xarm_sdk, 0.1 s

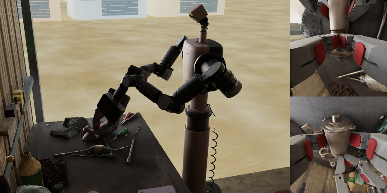R 590 1 22, 45 31 -84, -75 64 -16, 36. L 615 61 58, 44 -37 -82, -63 53 -57, 11. Base. Camera 458 1690 856, -7 -94 -34, -100 8 0
right.set_servo_cartesian([589.9, 0.8, 21.6, -169.2, 31.5, -125.0])
right.set_gripper_position(291)
left.set_servo_cartesian([614.8, 61.0, 57.8, -145.1, 0.1, -130.2])
left.set_gripper_position(89)
base.move(0.0, 0.0, 0.0)

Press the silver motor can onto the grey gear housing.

right.set_servo_cartesian([590.1, 1.3, 22.8, -169.2, 31.5, -125.0])
right.set_gripper_position(17)
left.set_servo_cartesian([616.0, 61.3, 53.1, -145.2, 0.2, -130.2])
left.set_gripper_position(86)
base.move(0.0, 0.0, 0.2)
